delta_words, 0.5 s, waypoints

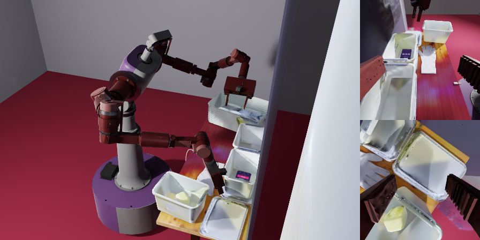R 171 1128 1129, 29 96 5, 23 -2 -97, 61. L 297 1001 1607, -27 50 -82, -95 0 31, 90. Base. Head -18 51. Camera 1311, 0 56 83, 100 0 0

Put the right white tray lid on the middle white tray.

R right 86 down 46 near 17 tipaway 3 cw 7 tipright 8 close 9 L right 0 tipaway 0 open 1
